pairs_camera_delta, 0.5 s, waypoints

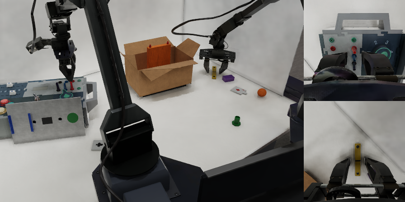R 282 -138 1227, 5 65 76, 98 12 -17, 43. L -278 -91 925, 0 83 55, 19 54 -82, 28. Camera 586, 0 -83 -56

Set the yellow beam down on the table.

R: position x=+1 y=+0 z=-3 rotation rx=-0.6 ry=+0.3 rz=+0.3 grip=-34 | L: position x=+0 y=+0 z=+0 grip=+1
